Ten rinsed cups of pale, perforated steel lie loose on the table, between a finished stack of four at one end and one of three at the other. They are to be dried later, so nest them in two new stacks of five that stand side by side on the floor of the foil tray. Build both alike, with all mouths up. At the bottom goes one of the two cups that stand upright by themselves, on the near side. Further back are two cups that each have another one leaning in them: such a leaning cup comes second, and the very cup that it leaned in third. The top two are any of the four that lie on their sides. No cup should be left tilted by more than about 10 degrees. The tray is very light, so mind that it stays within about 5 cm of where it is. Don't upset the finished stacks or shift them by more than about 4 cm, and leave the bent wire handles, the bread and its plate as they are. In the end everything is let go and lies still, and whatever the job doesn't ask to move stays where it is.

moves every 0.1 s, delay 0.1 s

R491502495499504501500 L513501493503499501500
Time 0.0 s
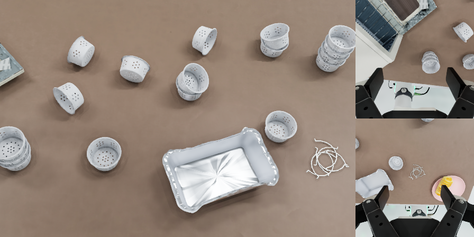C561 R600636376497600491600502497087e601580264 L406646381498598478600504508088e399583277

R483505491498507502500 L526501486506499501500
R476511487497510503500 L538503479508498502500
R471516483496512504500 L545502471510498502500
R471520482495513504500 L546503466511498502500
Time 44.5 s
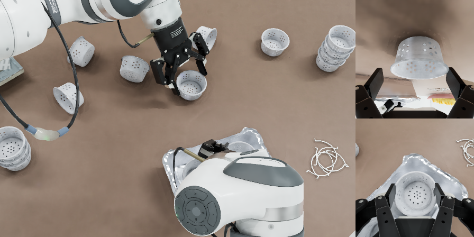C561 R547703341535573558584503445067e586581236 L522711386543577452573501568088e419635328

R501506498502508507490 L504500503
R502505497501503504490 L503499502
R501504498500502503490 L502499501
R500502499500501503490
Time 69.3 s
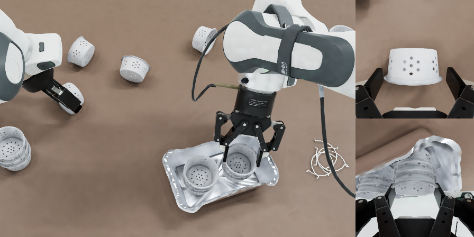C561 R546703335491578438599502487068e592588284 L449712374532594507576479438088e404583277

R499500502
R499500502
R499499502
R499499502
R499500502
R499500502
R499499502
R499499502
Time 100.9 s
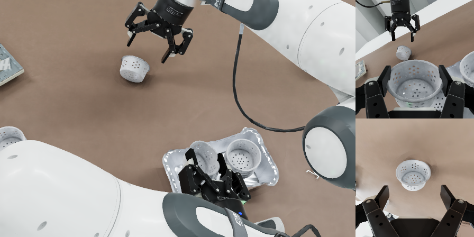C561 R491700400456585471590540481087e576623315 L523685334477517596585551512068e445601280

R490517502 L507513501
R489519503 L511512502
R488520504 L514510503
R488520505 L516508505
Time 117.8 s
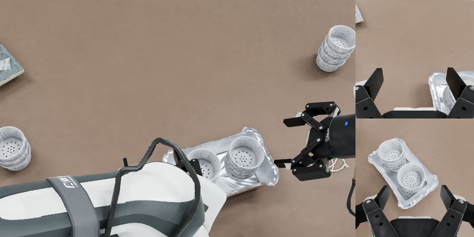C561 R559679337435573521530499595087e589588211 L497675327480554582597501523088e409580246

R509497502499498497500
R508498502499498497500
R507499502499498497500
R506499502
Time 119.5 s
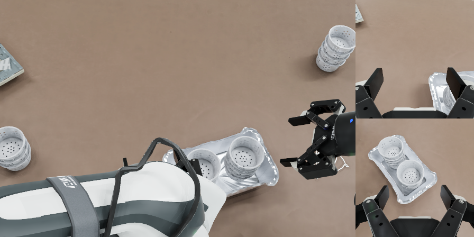C561 R561678337436575520529499596087e588588212 L497675327480554582597501523088e409580246

hold
hold
hold
hold
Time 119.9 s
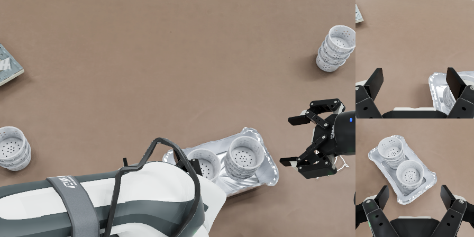C561 R561678337436575520529499596087e588587212 L497675327480554582597501523088e409580246

hold
hold
hold
hold
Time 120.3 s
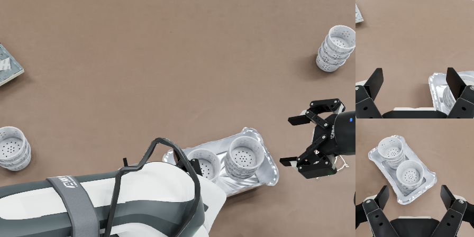C561 R561678337436575520529499596087e588587212 L497675327480554582597501523088e409580246

hold
hold
hold
hold
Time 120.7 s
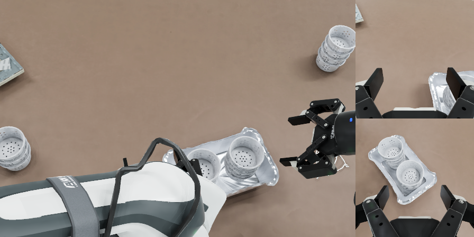C561 R561678337436575520529499596087e588587212 L497675327480554582597501523088e409580246

hold
hold
hold
hold
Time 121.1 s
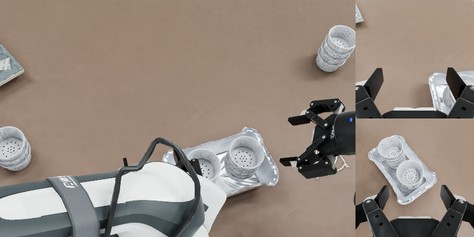C561 R561678337436575520529499596087e588587212 L497675327480554582597501523088e409580246

done
